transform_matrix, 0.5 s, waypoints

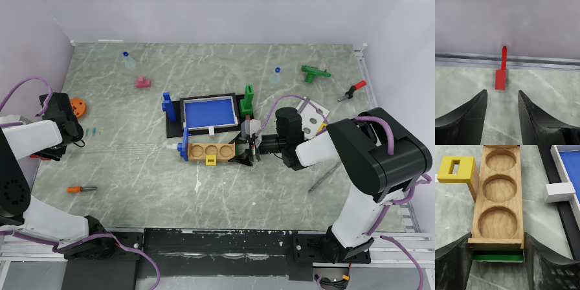R 276 -41 24, 0 97 -25, 100 0 1, 52. L 260 525 52, -5 88 -48, 100 6 1, 34. Camera 1 -1 720, 39 1 -92, 1 -100 0
right matrix: -0.011 1.000 0.001 0.276 0.249 0.002 0.968 -0.041 0.968 0.011 -0.249 0.024; gripper: 0.052
left matrix: -0.043 0.998 -0.047 0.260 0.476 0.062 0.877 0.525 0.879 0.015 -0.477 0.052; gripper: 0.034

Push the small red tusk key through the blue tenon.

right gripper: 0.011
left matrix: -0.018 1.000 -0.024 0.257 0.516 0.030 0.856 0.528 0.856 0.003 -0.516 0.033
